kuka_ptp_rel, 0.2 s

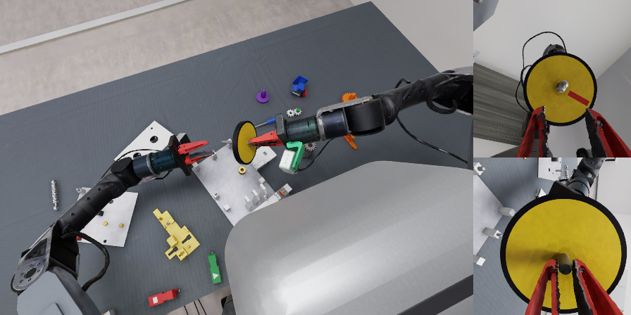R joints 34 124 -36 -44 -34 -49, 374 -63 274, 35 82 -46, 17 43 89, 9. L joints -15 147 -99 -97 58 -1, 427 47 227, -18 -96 21, 55 8 83, 28. Camera 169 76 773, 34 -15 -93, -40 -91 0

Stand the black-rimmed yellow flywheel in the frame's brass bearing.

R: PTP_REL {A1 0.07, A2 -0.02, A3 -0.01, A4 0.09, A5 0.06, A6 -0.05}
R: GRIP(0.0)
L: PTP_REL {A1 -0.03, A2 -0.12, A3 -0.07, A4 0.03, A5 -0.09, A6 0.08}
L: GRIP(27.8)
